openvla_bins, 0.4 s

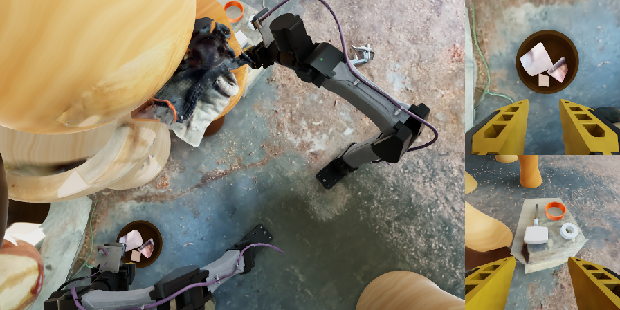R 71 -321 772, -49 -51 71, 77 -63 9, 69. L -339 341 829, 3 -7 100, 100 5 -3, 39. Camera 994, 0 -15 -99

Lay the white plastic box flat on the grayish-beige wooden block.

128 129 128 129 128 128 192 128 128 128 128 128 128 110
